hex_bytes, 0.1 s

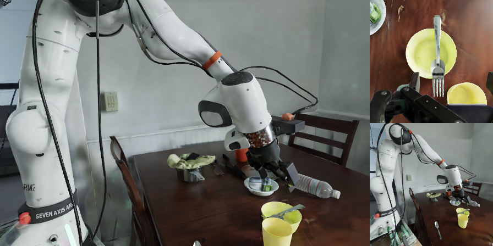R 253 319 571, 40 89 21, 47 -1 -88, 89. Camera 496, -1 22 98, 100 4 0

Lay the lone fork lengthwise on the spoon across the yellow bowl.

80080080080080080000A
